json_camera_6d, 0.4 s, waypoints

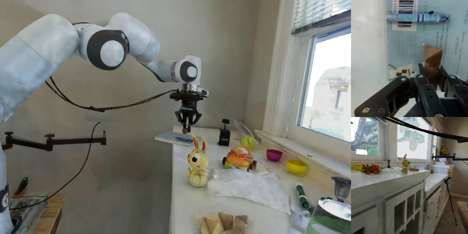R 56 61 998, -8 99 14, -90 -13 41, 22. Camera 248, 8 -99 -14
{"arm": {"position": [0.056, 0.061, 0.998], "rotation": [-0.421, 0.093, -0.902, -0.904, -0.129, 0.408], "gripper": 0.022}}

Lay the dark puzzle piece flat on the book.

{"arm": {"position": [0.060, 0.075, 1.001], "rotation": [-0.435, 0.093, -0.896, -0.896, -0.142, 0.420], "gripper": 0.000}}
